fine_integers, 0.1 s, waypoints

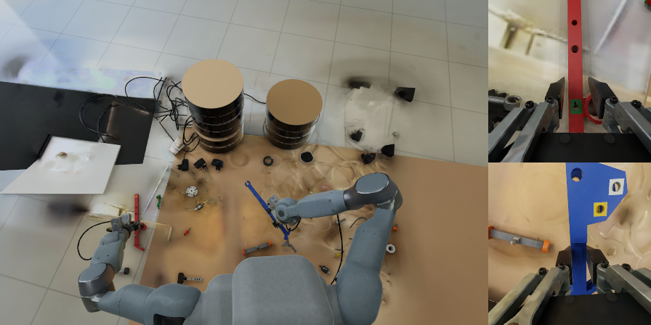R 323 -127 143, 0 0 -100, 55 -84 0, 18. L 400 622 21, 49 2 -87, 10 -99 3, 30. Camera 66 52 1517, 40 -2 -92, -5 -100 0
32312,-12713,14321,-30096,-9009,5,1792,39989,62208,2080,30310,1700,7930,3045

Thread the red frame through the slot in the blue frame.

32348,-12666,14305,-30107,-8987,22,0,40383,62464,1468,30339,1663,7961,3034
